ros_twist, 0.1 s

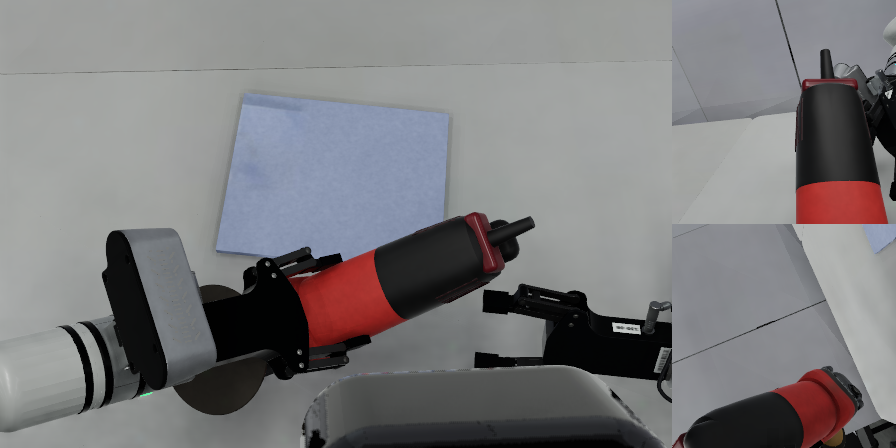R 290 -83 202, 16 99 -4, -36 2 -93, 63. L 307 43 231, 41 -80 -45, -91 -30 -29, 60. Camera -22 52 922, 50 -1 -87, -3 -100 0

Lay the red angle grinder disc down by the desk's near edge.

right_twist: {linear: {x: 0.007, y: 0.017, z: 0.032}, angular: {x: 0.18, y: 0.53, z: -0.02}}
right_gripper: {position: 0.063}
left_twist: {linear: {x: -0.047, y: -0.024, z: 0.039}, angular: {x: -0.24, y: -0.60, z: -0.52}}
left_gripper: {position: 0.019}
